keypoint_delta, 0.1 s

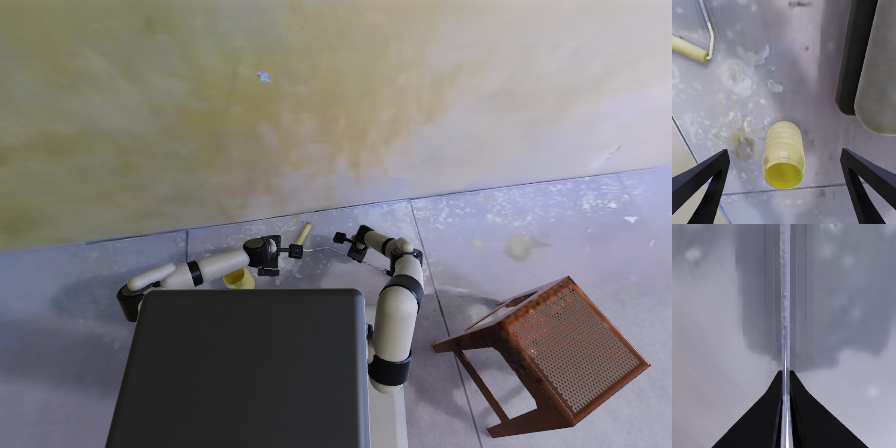R 61 1367 547, -18 98 -7, 42 14 90, 5. L -225 1110 430, 0 100 2, 2 2 -100, 89. Camera 1387, -1 89 46, 100 1 0

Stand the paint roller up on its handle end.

R499492499501500504497499495 L500500500500500500500500500
